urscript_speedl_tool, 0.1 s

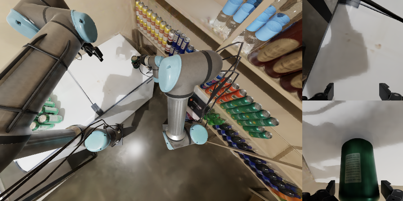R -134 668 567, -70 53 48, -56 0 -83, 82. L -346 471 414, 0 100 0, -90 0 45, 79. Camera 757, 2 97 26, 100 -2 0

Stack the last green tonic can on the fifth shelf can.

speedl(in_tool([0.000, 0.000, 0.000, -0.04, 0.00, -0.01]), a=5) # right
rq_move(28) # right
speedl(in_tool([0.000, 0.000, 0.000, 0.00, 0.00, 0.00]), a=5) # left
rq_move(22) # left
